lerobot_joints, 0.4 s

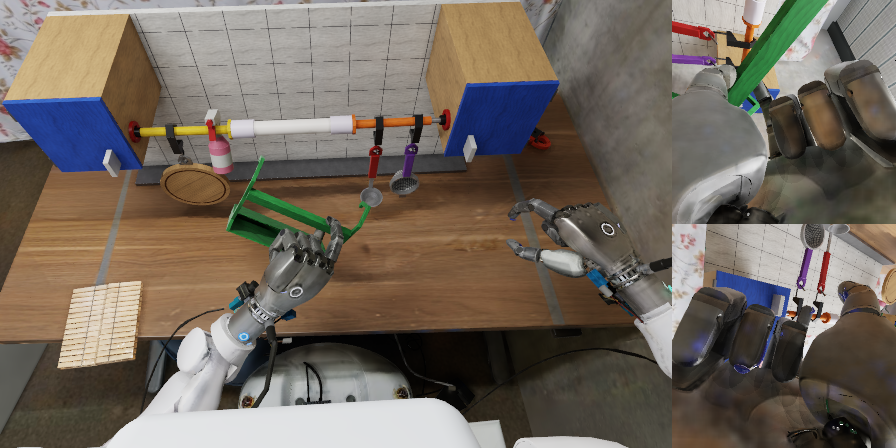R joints -100 -31 47 -112 -25 52 4, 372 -335 287, 51 55 -66, -81 6 -58, 34, tips -47 -143 241, -43 -185 240, -19 -147 138, 2 -149 134, 22 -156 126. L joints 75 40 35 -121 128 31 31, 397 -17 282, 98 -18 -4, -4 -44 90, 17, tips -69 155 223, -69 182 225, -35 155 128, -17 158 123, 1 165 116. Camera 19 -17 903, 52 -2 -85, -5 -100 0
{"right_j1.pos": -100.5, "right_j2.pos": -30.9, "right_j3.pos": 46.5, "right_j4.pos": -112.1, "right_j5.pos": -24.5, "right_j6.pos": 52.2, "right_j7.pos": 4.5, "right_grip.pos": 36, "right_thumb_x.pos": -47.0, "right_thumb_y.pos": -142.9, "right_thumb_z.pos": 240.6, "right_index_x.pos": -42.9, "right_index_y.pos": -184.6, "right_index_z.pos": 240.3, "right_middle_x.pos": -18.6, "right_middle_y.pos": -147.3, "right_middle_z.pos": 138.3, "right_ring_x.pos": 2.3, "right_ring_y.pos": -149.4, "right_ring_z.pos": 133.8, "right_little_x.pos": 22.3, "right_little_y.pos": -156.3, "right_little_z.pos": 125.7, "left_j1.pos": 74.6, "left_j2.pos": 39.6, "left_j3.pos": 35.5, "left_j4.pos": -120.5, "left_j5.pos": 128.2, "left_j6.pos": 30.8, "left_j7.pos": 31.0, "left_grip.pos": 18, "left_thumb_x.pos": -69.3, "left_thumb_y.pos": 154.9, "left_thumb_z.pos": 223.4, "left_index_x.pos": -69.1, "left_index_y.pos": 182.0, "left_index_z.pos": 224.8, "left_middle_x.pos": -35.3, "left_middle_y.pos": 155.4, "left_middle_z.pos": 127.6, "left_ring_x.pos": -16.7, "left_ring_y.pos": 158.1, "left_ring_z.pos": 123.3, "left_little_x.pos": 1.5, "left_little_y.pos": 164.8, "left_little_z.pos": 116.5}

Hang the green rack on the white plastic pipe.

{"right_j1.pos": -100.5, "right_j2.pos": -31.0, "right_j3.pos": 46.6, "right_j4.pos": -111.9, "right_j5.pos": -24.5, "right_j6.pos": 52.3, "right_j7.pos": 4.4, "right_grip.pos": 39, "right_thumb_x.pos": -47.0, "right_thumb_y.pos": -143.0, "right_thumb_z.pos": 240.6, "right_index_x.pos": -42.9, "right_index_y.pos": -184.5, "right_index_z.pos": 240.3, "right_middle_x.pos": -18.6, "right_middle_y.pos": -147.3, "right_middle_z.pos": 138.3, "right_ring_x.pos": 2.3, "right_ring_y.pos": -149.6, "right_ring_z.pos": 133.7, "right_little_x.pos": 22.3, "right_little_y.pos": -156.3, "right_little_z.pos": 125.7, "left_j1.pos": 70.2, "left_j2.pos": 27.1, "left_j3.pos": 38.2, "left_j4.pos": -112.1, "left_j5.pos": 123.6, "left_j6.pos": 36.8, "left_j7.pos": 34.3, "left_grip.pos": 0, "left_thumb_x.pos": -69.3, "left_thumb_y.pos": 154.8, "left_thumb_z.pos": 223.5, "left_index_x.pos": -69.1, "left_index_y.pos": 182.0, "left_index_z.pos": 224.8, "left_middle_x.pos": -35.3, "left_middle_y.pos": 155.4, "left_middle_z.pos": 127.6, "left_ring_x.pos": -16.7, "left_ring_y.pos": 158.0, "left_ring_z.pos": 123.5, "left_little_x.pos": 1.5, "left_little_y.pos": 164.8, "left_little_z.pos": 116.4}
